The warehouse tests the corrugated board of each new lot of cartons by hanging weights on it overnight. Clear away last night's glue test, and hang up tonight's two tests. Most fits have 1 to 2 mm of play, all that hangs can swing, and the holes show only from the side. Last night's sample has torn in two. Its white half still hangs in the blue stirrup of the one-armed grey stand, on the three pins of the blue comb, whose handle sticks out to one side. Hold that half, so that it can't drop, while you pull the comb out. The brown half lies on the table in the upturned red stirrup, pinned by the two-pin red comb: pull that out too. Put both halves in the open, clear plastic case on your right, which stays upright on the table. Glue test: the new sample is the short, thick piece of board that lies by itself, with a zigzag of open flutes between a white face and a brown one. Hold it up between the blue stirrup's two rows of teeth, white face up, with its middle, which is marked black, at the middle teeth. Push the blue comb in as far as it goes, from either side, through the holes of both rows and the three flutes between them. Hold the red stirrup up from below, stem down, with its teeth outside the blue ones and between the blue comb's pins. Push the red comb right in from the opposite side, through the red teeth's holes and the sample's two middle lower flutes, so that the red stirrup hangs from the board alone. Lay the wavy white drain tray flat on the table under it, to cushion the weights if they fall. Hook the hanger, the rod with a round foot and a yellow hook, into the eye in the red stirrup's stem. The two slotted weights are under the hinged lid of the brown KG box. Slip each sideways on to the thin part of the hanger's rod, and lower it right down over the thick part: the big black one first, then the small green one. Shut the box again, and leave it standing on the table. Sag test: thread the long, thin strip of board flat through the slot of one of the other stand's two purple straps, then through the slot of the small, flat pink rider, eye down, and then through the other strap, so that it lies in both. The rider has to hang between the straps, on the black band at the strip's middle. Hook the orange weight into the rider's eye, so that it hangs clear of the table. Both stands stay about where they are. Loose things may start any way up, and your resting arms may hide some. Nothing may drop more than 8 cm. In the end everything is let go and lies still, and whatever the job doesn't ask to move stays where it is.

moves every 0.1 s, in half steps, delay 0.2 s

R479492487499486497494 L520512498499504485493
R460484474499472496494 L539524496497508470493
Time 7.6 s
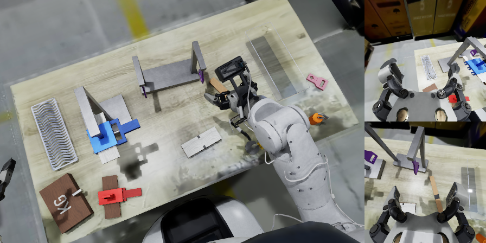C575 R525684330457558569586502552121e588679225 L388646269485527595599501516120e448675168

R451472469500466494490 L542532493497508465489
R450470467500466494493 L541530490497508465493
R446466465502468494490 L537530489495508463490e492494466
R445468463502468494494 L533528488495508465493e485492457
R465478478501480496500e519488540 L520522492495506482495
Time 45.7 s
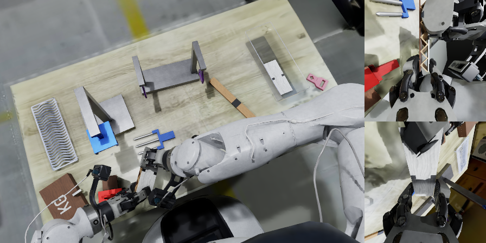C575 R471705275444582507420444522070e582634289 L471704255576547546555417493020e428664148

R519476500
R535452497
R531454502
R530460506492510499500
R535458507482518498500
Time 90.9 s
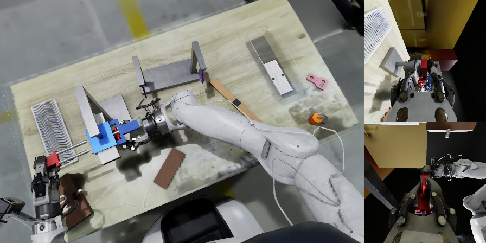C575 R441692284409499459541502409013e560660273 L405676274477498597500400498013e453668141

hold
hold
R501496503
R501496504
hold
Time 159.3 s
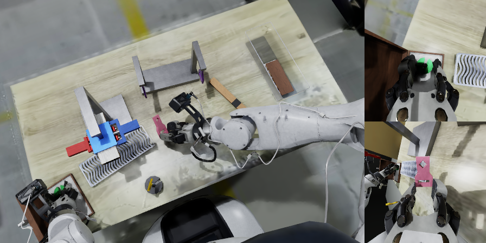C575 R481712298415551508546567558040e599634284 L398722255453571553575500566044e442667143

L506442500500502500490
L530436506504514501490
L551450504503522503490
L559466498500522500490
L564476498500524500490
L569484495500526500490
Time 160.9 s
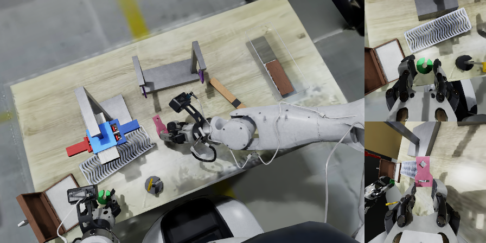C575 R481712298415551508546567558040e599634284 L441709252487571569598501517044e437657130

L566508490501524498490
L566508497500524500490
L565508500500524500490
L537504502501514498490
L528500505501510498490
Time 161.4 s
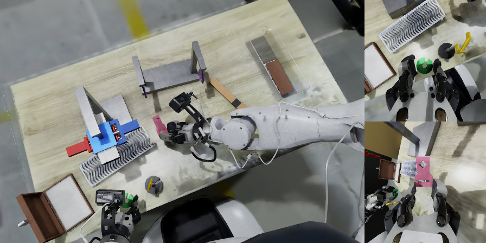C575 R481712298415551508546567558040e599634284 L458712249502571570600501496044e436656129

L531498508500510500490
L533498509500512500490
L528496509503510499490
L521496507503506499490e511508506
L519498506500506500490e511508504
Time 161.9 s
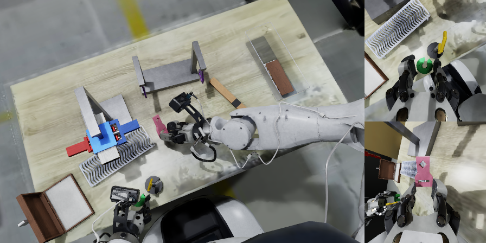C575 R481712298415551508546567558040e599634284 L465712251509571570599500487044e435657131

L515498505500506500490
L515498507
L515498505503504499490
L515498505501506498490
L509498503
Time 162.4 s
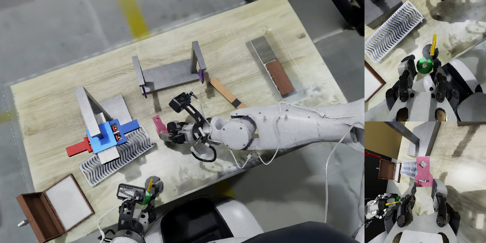C575 R481712298415551508546567558040e599634284 L468712251512571569598500483044e436659133

L503498503
hold
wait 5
L503500509
L509500518503500499490
L510498520
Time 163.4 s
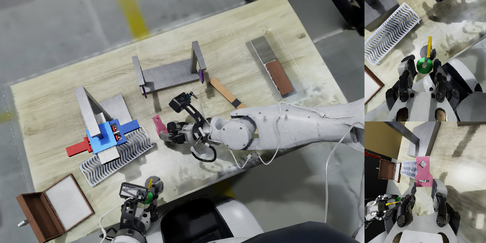C575 R481712298415551508546567558040e599634284 L470712252514571569598500481044e437660134

L508500520
L507500517
L508500515
L508500515
L507498517
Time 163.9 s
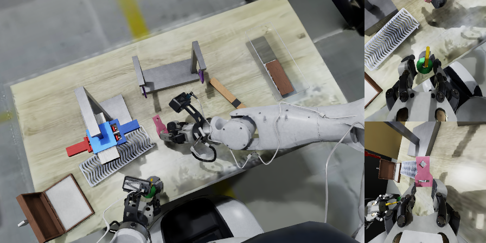C575 R481712298415551508546567558040e599634284 L472712257514570570598499481044e438663137

L506498513
L506498513
L506500513
L506500515
L503500509
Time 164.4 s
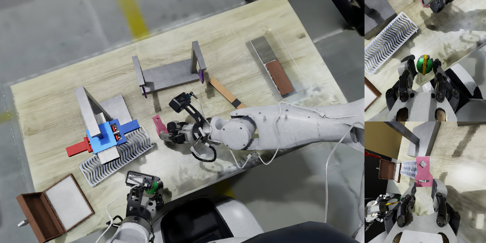C575 R481712298415551508546567558040e599634284 L473712260514570570598499481044e440665140

L503500505
hold
hold
hold
hold
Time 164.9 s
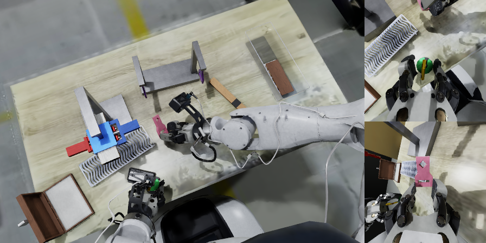C575 R481712298415551508546567558040e599634284 L474712262514570570598499481044e441666142

L499504497
L497508495
L497514495
L499518497
L499518497
L501516498
L500512500
L501512498
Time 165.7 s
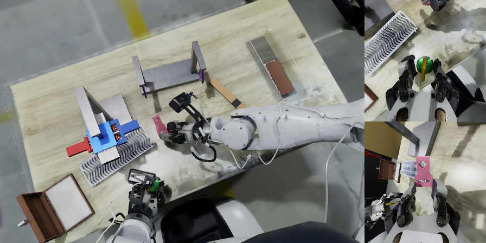C575 R481712298415551508546567558040e599634284 L474715261514570570598500481044e441666142

L500512500
L500514500
L501514498
L503508499
hold
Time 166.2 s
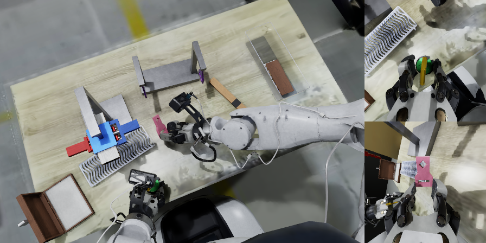C575 R481712298415551508546567558040e599634284 L474719261514570570598500481044e441666142

hold
hold
hold
L500500500500500500518
L500500500500500500518
L498498499500500500516
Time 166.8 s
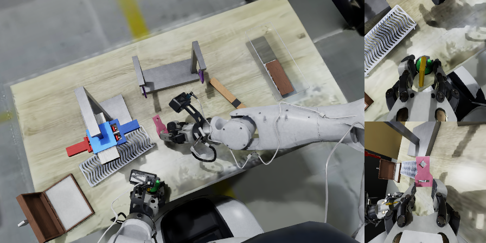C575 R481712298415551508546567558040e599634284 L474719261514570570598500481045e441666141

hold
L494484473
L489468444
L487462443514502496494
L489464456528504492494
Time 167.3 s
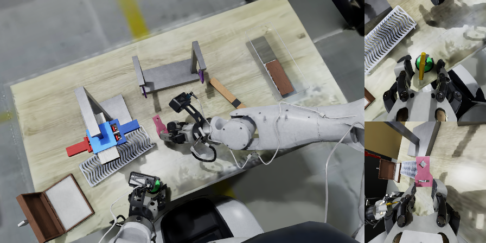C575 R481712298415551508546567558040e599634284 L473716256514570570598500481061e439663137

L488478465530504493492
L492484474530506493495
L492490480528506492492
L491492482527504494494
L491490482529504495491
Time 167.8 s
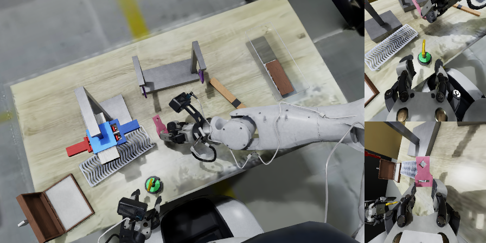C575 R481712298415551508546567558040e599634284 L472706250522545587597499476049e434651125

L491490482530506493494
L490490484530506493491
L490490484530506493494
L493498489516502497500
L495506496
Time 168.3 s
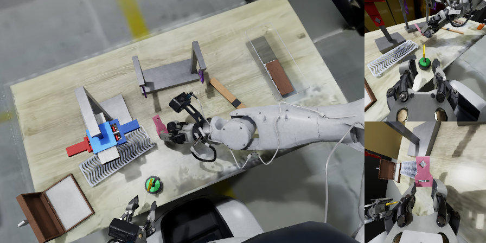C575 R481712298415551508546567558040e599634284 L471701247529515595596499471036e432648123

hold
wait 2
L503504516
L508506528
L508502532
L506502525
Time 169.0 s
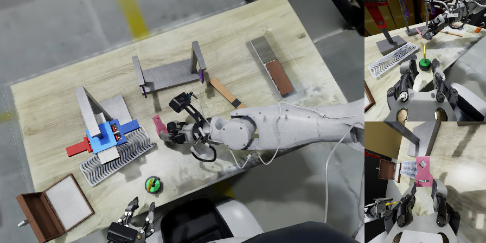C575 R481712298415551508546567558040e599634284 L471702249528514595596500471036e433650124

L506502521
L504504512
L503502509
L504504512
L506502515
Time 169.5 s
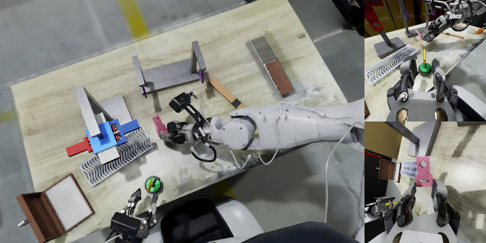C575 R481712298415551508546567558040e599634284 L472703253528514595596500472036e435654127

L504502514
L503502511
L503502505500500500464
L502502501500500500464
L500502500500500500478
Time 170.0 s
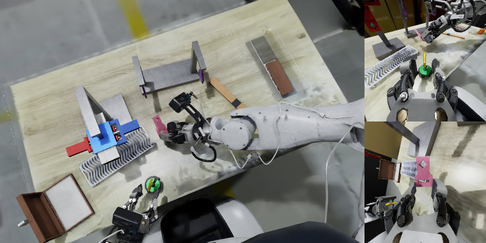C575 R481712298415551508546567558040e599634284 L473703256528514595596500472022e436656129

L500502500500500500495
L500502500500500500495
L500502500499500502495
hold
hold
hold
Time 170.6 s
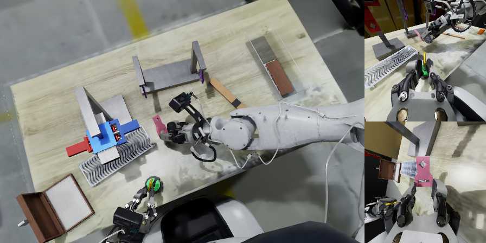C575 R481712298415551508546567558040e599634284 L473703256528514595596500472006e436655129

hold
L500478500
L500454500
L491432508505488497495
L486420518511476497495
L482450523511468499495
L479478527511464499495
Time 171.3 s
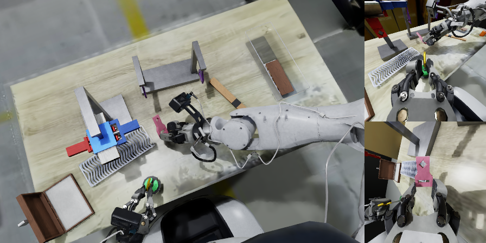C575 R481712298415551508546567558040e599634284 L471695257520514597598501480006e438654127

L461488529509468499495
L444482530509472499495
L447478527508478501495
L451482532508480501495
L450488538506478500495
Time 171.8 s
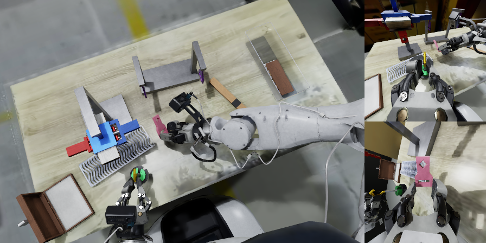C575 R481712298415551508546567558040e599634284 L461692263493509599600502507006e448659128

L449486540508480501495
L471486524506490500495
L478488522506490500495e522514518
L479490527504488499495e526518523
L478490529504490499495
